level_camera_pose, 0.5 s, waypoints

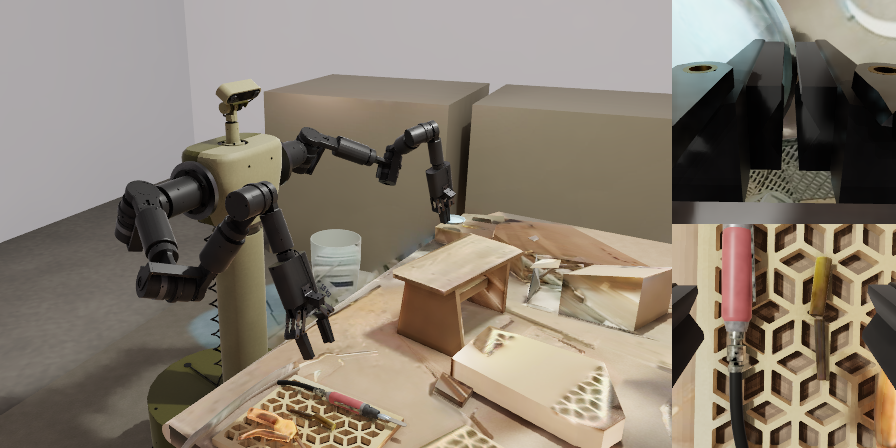R -36 701 1164, 33 92 -21, -53 0 -84, 63. L 385 750 2118, 20 97 16, -76 26 -60, 4. Base. Camera 876, 0 34 94, 100 0 0
R491675541533592479447500416063 L596688780520597516424526440004 B500500500

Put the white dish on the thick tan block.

R487666538536591478447500415072 L612693793519597518429526434000
